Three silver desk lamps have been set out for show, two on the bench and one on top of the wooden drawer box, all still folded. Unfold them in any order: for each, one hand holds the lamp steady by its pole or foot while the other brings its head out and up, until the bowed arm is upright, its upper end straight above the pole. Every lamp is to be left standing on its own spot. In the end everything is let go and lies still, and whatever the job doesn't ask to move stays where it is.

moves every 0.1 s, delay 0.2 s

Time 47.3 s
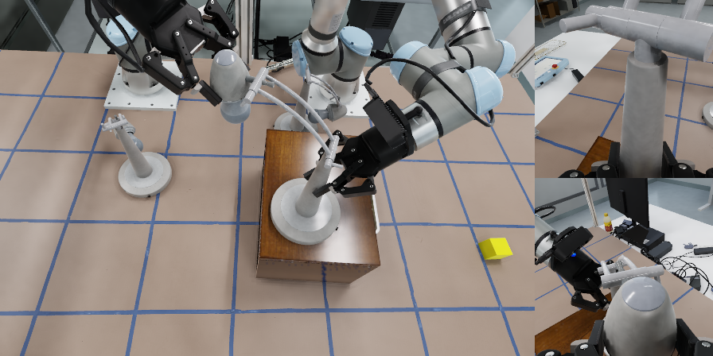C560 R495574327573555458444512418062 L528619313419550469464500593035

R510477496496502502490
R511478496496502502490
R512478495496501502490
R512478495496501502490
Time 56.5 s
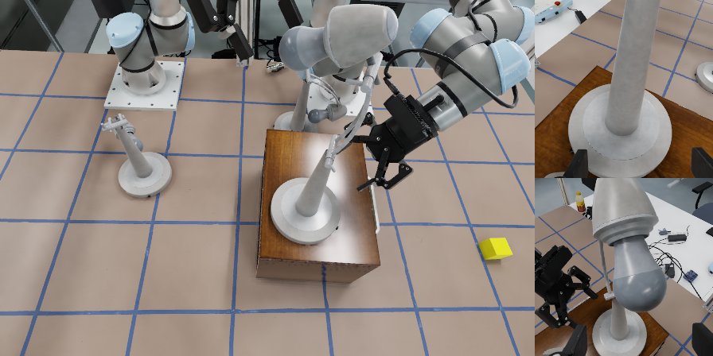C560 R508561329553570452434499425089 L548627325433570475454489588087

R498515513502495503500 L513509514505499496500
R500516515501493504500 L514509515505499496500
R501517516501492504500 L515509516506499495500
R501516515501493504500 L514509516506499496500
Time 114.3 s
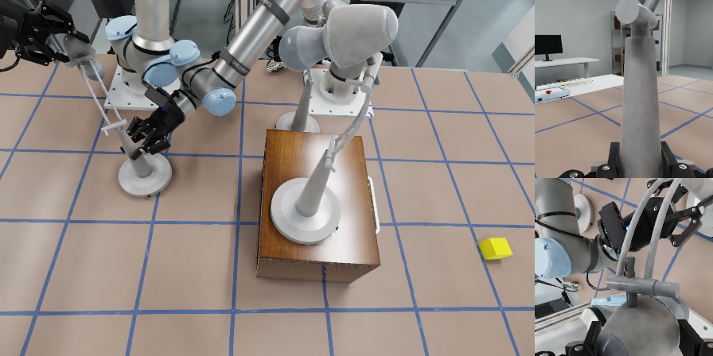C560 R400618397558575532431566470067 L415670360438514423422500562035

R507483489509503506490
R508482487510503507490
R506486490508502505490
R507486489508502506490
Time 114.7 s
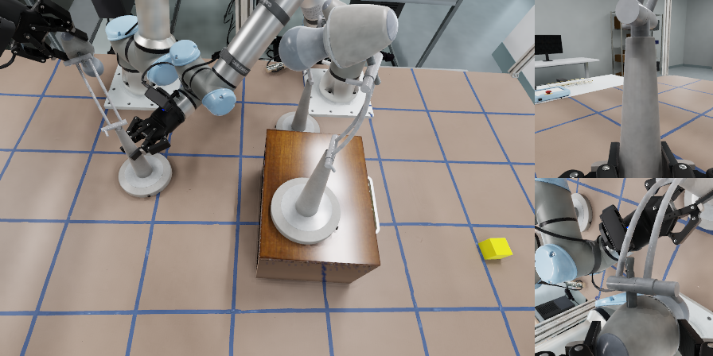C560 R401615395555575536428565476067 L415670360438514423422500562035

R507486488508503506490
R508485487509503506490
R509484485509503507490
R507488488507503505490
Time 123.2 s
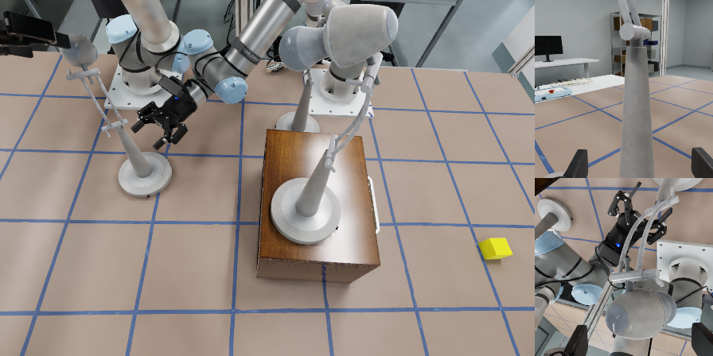C560 R411590363534569564407535511088 L423668370438514423422500563087

R498499497 L503500502
R498499498 L502500502
R498500499 L502500501
hold
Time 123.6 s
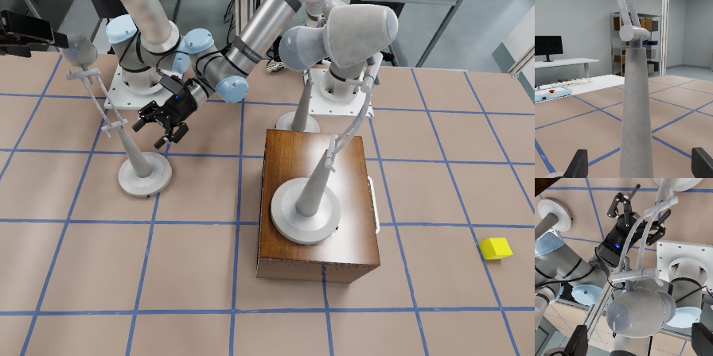C560 R411590362534569564407535511088 L423668371438514423422500563087

hold
hold
hold
hold
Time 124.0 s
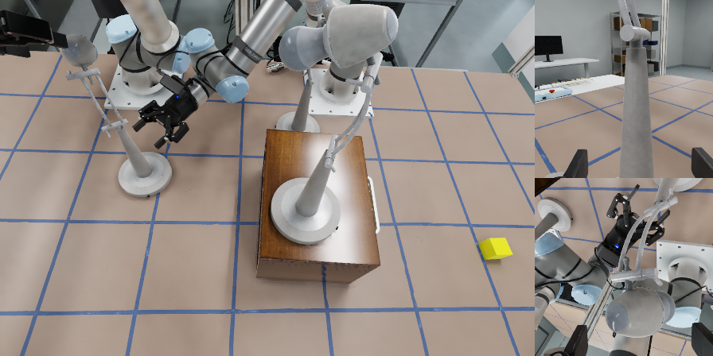C560 R411590362534569564407535511088 L423668371438514423422500563087

hold
hold
hold
hold
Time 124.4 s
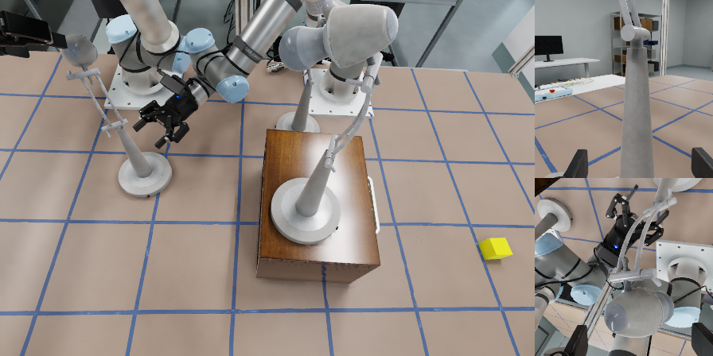C560 R411590362534569564407535511088 L424668371438514423422500563087

hold
hold
hold
hold
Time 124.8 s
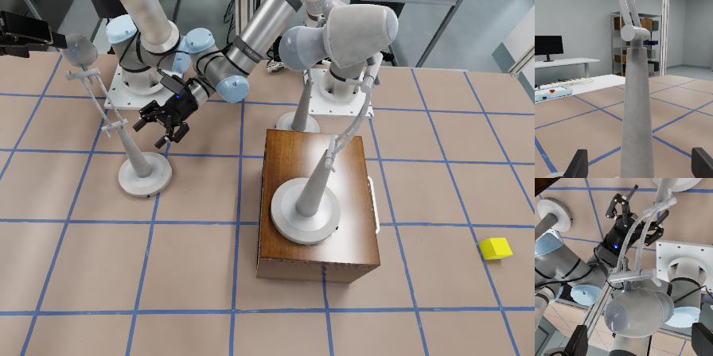C560 R411590362534569564407535511088 L424668371438514423422500563087

done
